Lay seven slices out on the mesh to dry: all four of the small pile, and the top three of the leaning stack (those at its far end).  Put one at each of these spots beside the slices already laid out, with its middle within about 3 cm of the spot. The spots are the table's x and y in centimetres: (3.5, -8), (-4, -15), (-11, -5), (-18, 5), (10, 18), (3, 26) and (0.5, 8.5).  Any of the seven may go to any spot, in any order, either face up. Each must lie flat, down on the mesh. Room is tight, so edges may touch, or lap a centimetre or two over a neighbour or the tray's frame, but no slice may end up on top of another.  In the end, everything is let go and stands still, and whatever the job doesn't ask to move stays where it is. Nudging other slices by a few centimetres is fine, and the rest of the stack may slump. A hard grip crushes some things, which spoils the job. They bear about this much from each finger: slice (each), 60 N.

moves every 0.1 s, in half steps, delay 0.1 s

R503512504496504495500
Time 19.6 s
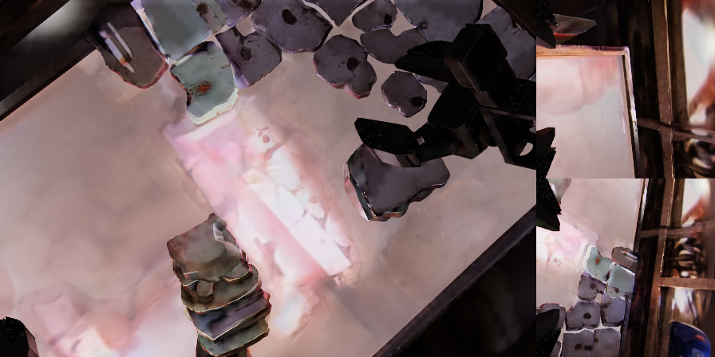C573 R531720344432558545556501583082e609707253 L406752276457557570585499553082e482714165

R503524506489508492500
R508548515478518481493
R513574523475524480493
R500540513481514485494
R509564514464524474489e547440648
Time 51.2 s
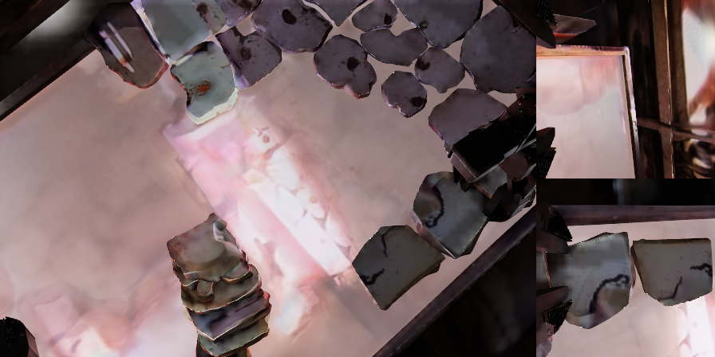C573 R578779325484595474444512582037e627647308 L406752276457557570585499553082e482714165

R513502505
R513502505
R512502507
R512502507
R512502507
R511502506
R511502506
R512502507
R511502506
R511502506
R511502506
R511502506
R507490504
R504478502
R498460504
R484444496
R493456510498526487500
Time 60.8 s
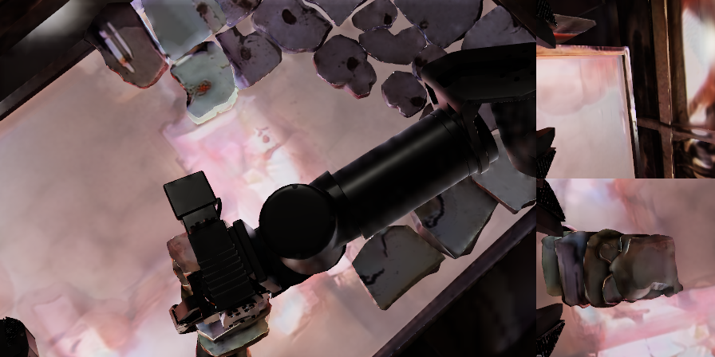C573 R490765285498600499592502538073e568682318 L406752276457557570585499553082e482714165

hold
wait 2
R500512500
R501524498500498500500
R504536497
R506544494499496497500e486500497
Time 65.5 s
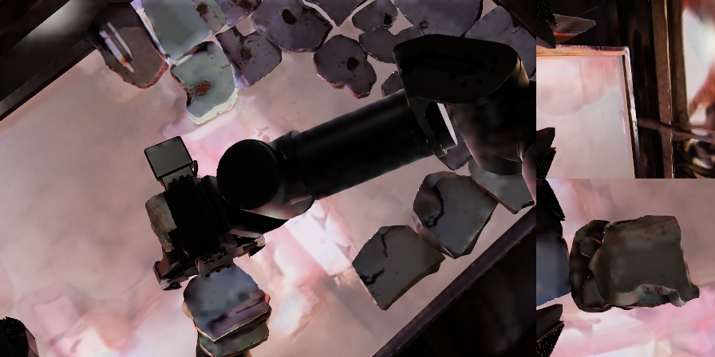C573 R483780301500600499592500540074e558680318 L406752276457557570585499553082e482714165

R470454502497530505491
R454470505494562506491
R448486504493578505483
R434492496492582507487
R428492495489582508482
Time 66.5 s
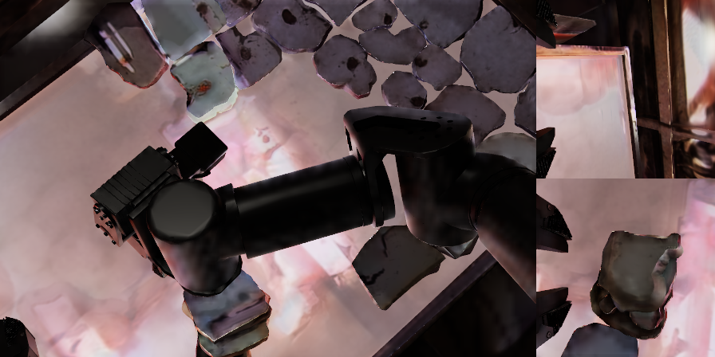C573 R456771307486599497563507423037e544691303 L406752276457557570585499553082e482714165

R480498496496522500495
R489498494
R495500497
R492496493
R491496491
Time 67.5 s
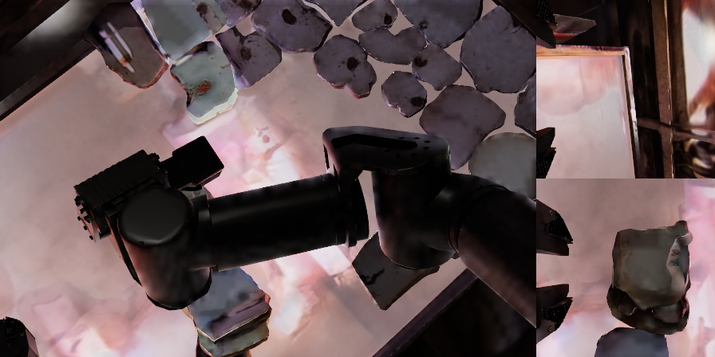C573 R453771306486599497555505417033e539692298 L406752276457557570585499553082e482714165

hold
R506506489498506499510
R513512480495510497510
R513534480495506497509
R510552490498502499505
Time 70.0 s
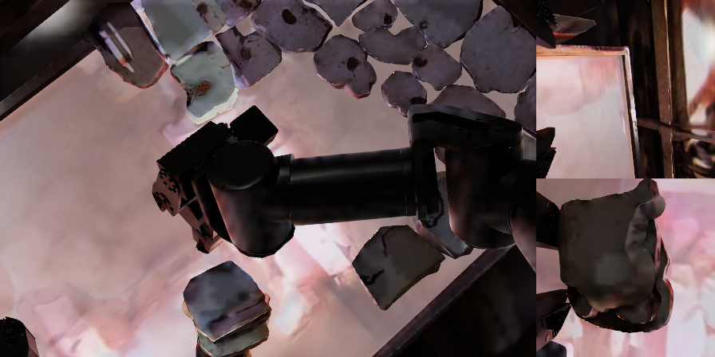C573 R473787321485599494566506425045e558696305 L406752276457557570585499553082e482714165

R526500557503516499500
R527500560504518497500
R526500557504520497500e505504496
R525500559504520497500e503506495
R522502539499516497500
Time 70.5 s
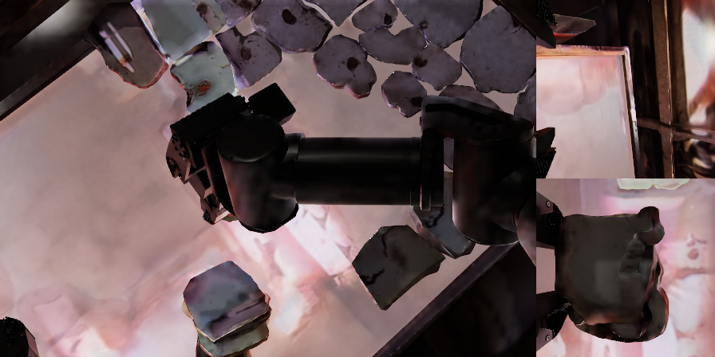C573 R476786332484599497555507417045e559695305 L406752276457557570585499553082e482714165

R522500530499510497500
R520502522501506498500
R517502518
R511498513
R504494509
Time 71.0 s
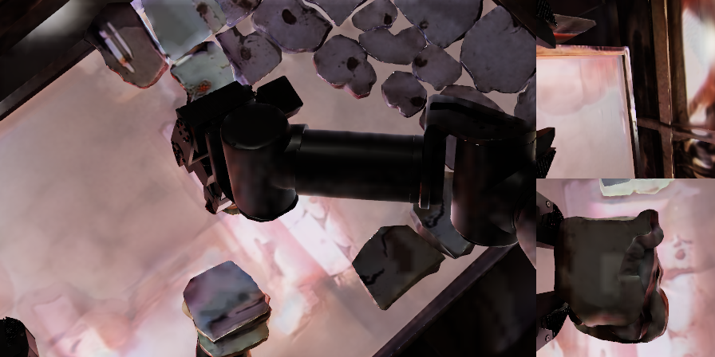C573 R477785334484599497552506415045e559695305 L406752276457557570585499553082e482714165

R499490506
R493488501
R494492499
R496498498
hold
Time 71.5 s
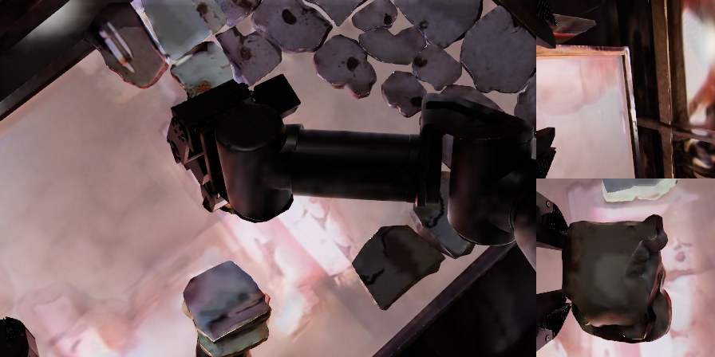C573 R476784334484599498551506414045e558695306 L406752276457557570585499553082e482714165

hold
R498486499
R493470496
R497452496
R507444499
R530462496500462496500
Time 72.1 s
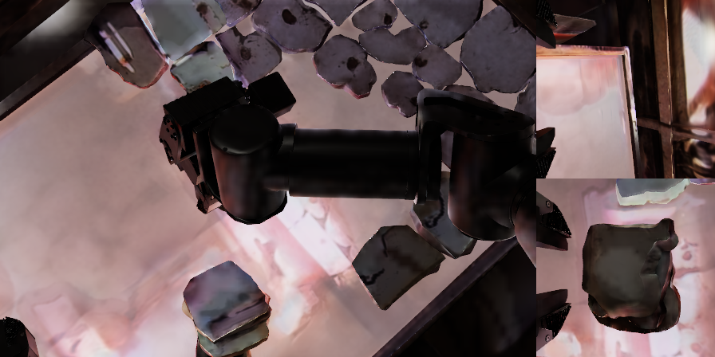C573 R475775332485599497551506414045e561692308 L406752276457557570585499553082e482714165

R546482486499420493500
R567498486499408490500
R569502482498408492500
R570504483498408492500
R571504486499408490500
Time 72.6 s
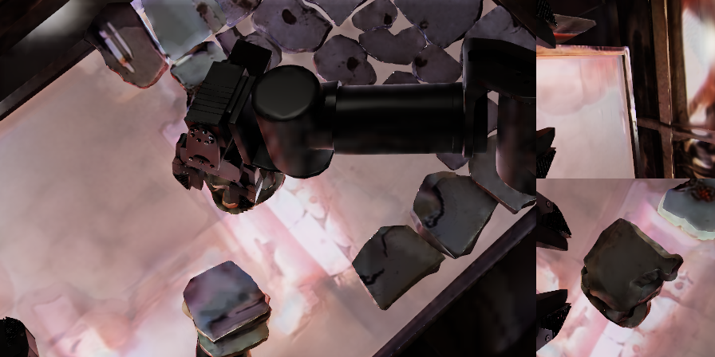C573 R488773325497599486598500480045e569684317 L406752276457557570585499553082e482714165

R570502488499408490500
R570504488499408490500
R560504494499428493500
R543502492498444495500
R519500494499470497500
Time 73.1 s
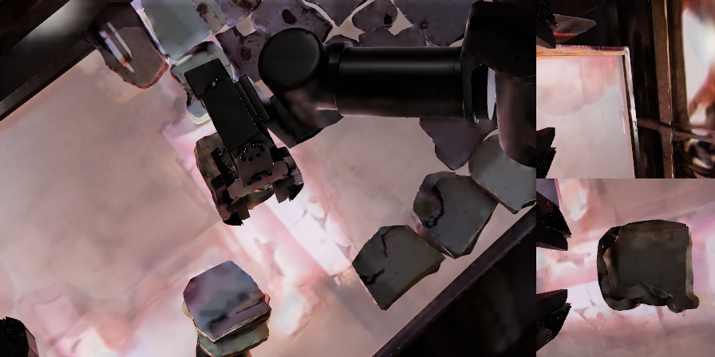C573 R503774321514598488586494551045e567678320 L406752276457557570585499553082e482714165

R503500499500492500500
hold
hold
hold
R501516503
R501532503
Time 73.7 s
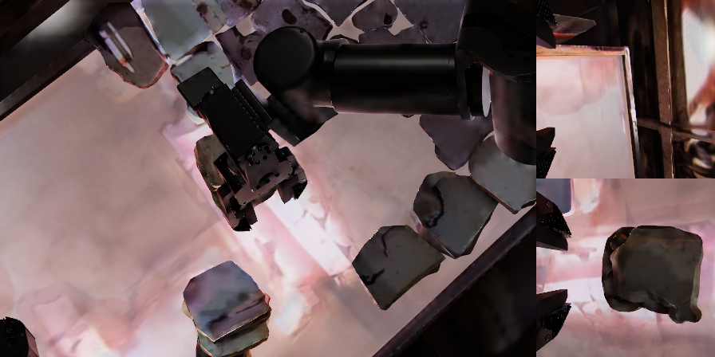C573 R503775321513598489584495554045e565678320 L406752276457557570585499553082e482714165

R502552501
R503568499
R501554503
R501532507
R497514519499498497500
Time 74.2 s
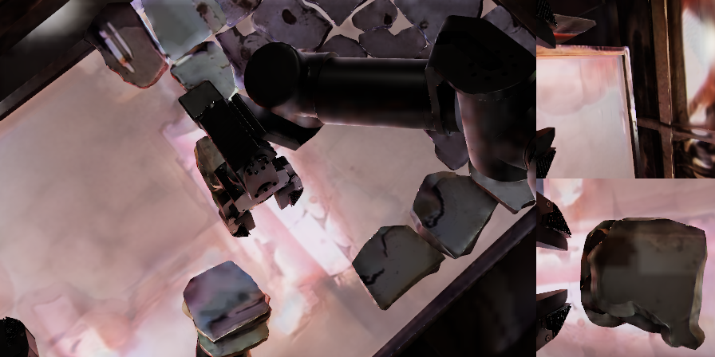C573 R502787322514598489584495554045e558681317 L406752276457557570585499553082e482714165

R496504525501494498500
R496498532502490501500
R503498531500484500500
R502498538503484499500
R502498542505484498500
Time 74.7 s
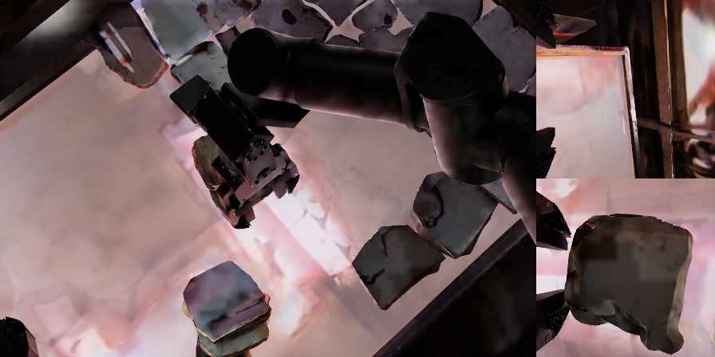C573 R502787327515598489576495564045e549678315 L406752276457557570585499553082e482714165

R502496538504484497500
R503496540504484497500
R498496538504490497500
R494496533
R497496523e478494490
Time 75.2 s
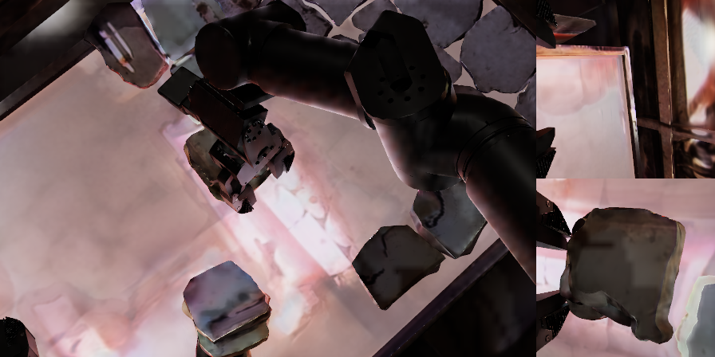C573 R501787333518598491568494573045e539675313 L406752276457557570585499553082e482714165

R500496516e501498503
R510496503
R516492495
R515498494
R504502493
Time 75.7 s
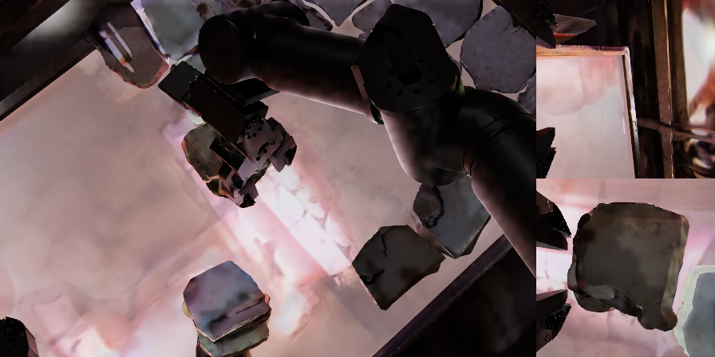C573 R503785334518598493568493573045e541675314 L406752276457557570585499553082e482714165

hold
R504502502
R506502506
R507502504
R504500502
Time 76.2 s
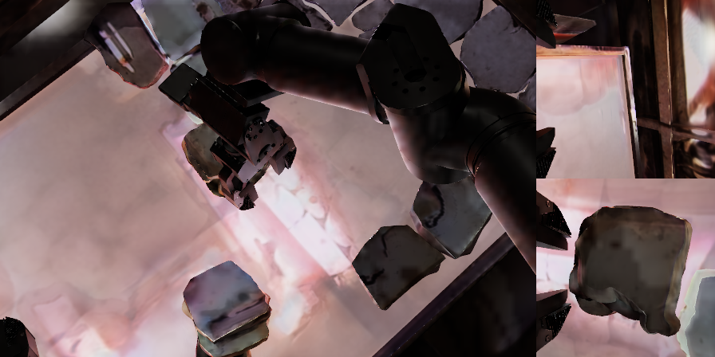C573 R502785334518598493568493573045e542675315 L406752276457557570585499553082e482714165

R504500502
hold
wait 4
R504488497
R506474494
R503452495
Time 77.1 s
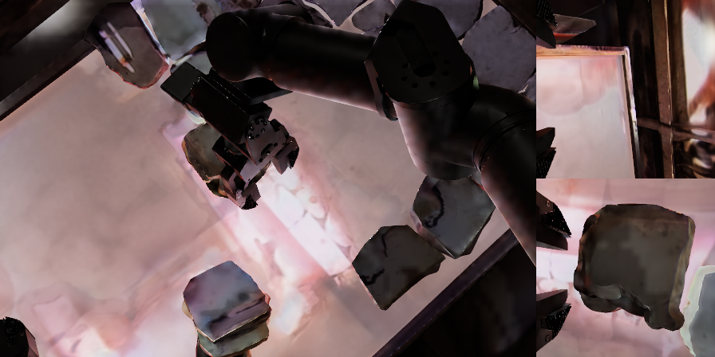C573 R504783334518598493569492572045e546674317 L406752276457557570585499553082e482714165

R495436493
R476446498499524506500
R460462503498550508500
R454484505496572507495
R443498501496586507495
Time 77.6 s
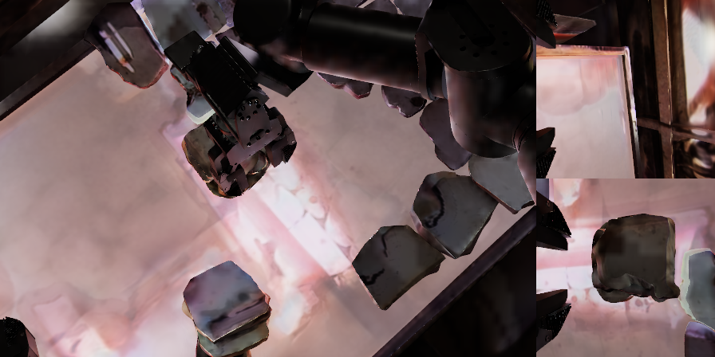C573 R497771333510599486589497545044e557674320 L406752276457557570585499553082e482714165

R440502502495588509494
R437500498495588509500
R436498500495588509495e530546478
R434496496494588511500e517552468
R429498493493590512495
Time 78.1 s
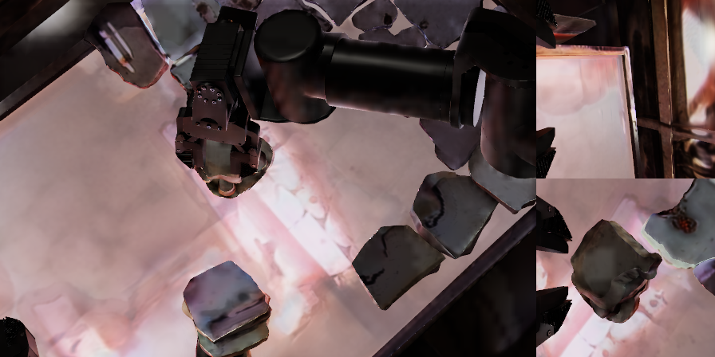C573 R482772337490598484592503461037e564683317 L406752276457557570585499553082e482714165

R423496488493586512500
R437496486495568509500
R449496489496552507500e467538460
R470496493497526505500e478526472
R485498490498506504500
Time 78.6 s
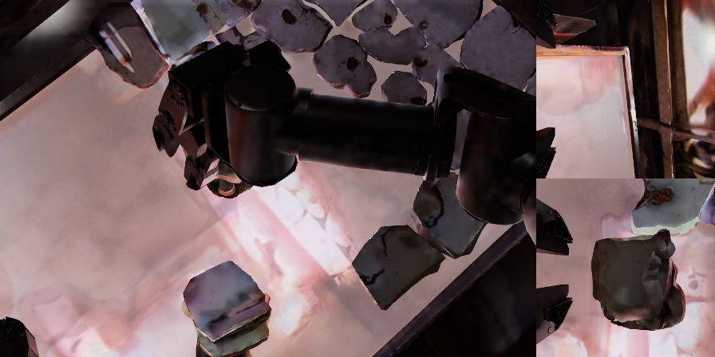C573 R469771336475596491557507418034e561691310 L406752276457557570585499553082e482714165

R493498496
R494500494
R494500494
R494500494
R493498496
R495500497
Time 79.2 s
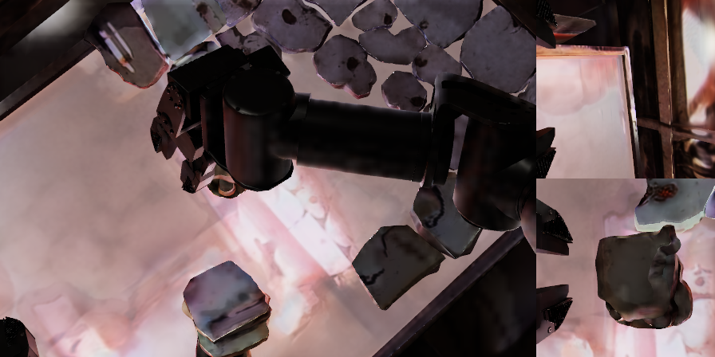C573 R469771336475596491557507418034e560692309 L406752276457557570585499553082e482714165

hold
hold
hold
R500512500
R504524502
R508542502
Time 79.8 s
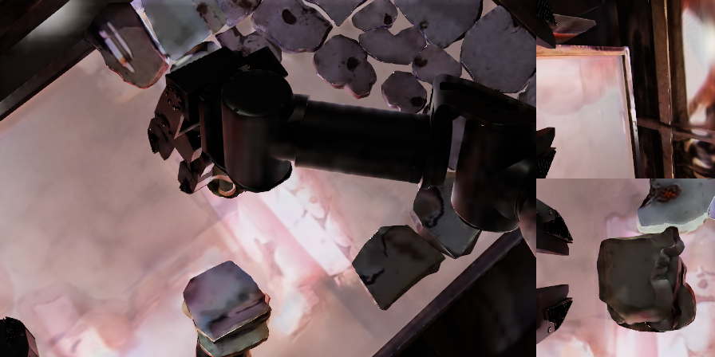C573 R469773336475596492557508418034e560693308 L406752276457557570585499553082e482714165

R510554503
R512544502
R515530506
R522512514498498499500
R533504518498494499500
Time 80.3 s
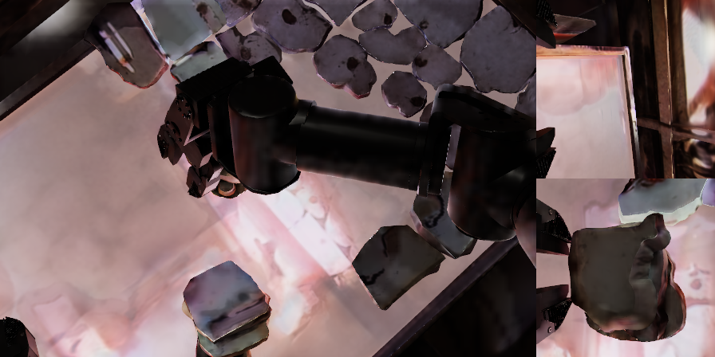C573 R471782337475596490558507419034e560694307 L406752276457557570585499553082e482714165

R545500534e529502505
R548498537e530504503
R548498542
R554500547501506498500
R556502548502508496500
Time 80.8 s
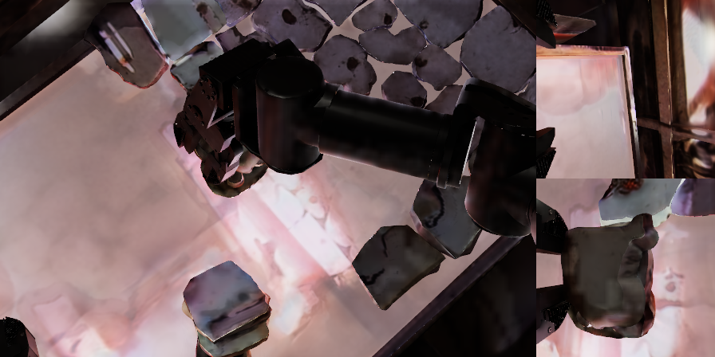C573 R478780343474596489560507420034e565694308 L406752276457557570585499553082e482714165

R555500546502508496500
R557500547502510496500
R556498548502512496500
R554500547501516498500
R550502545501518498500e523506494
